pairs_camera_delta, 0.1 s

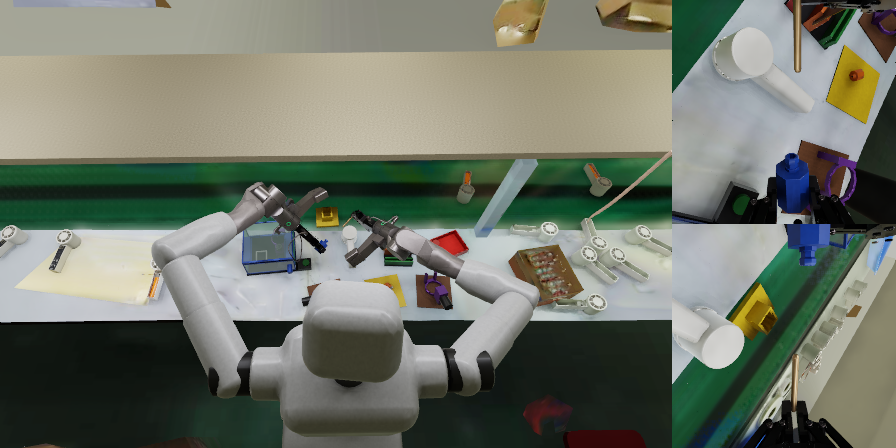R 63 -28 1274, -49 -32 81, -55 -61 -57, 5. L -55 78 1258, 55 57 61, 52 35 -78, 28. Camera 1234, 0 -52 -85

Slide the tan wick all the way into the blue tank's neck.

R: position x=-20 y=+7 z=-2 rotation rx=+2.0 ry=-1.4 rz=-1.5 grip=-5 | L: position x=+0 y=+0 z=+0 grip=-28
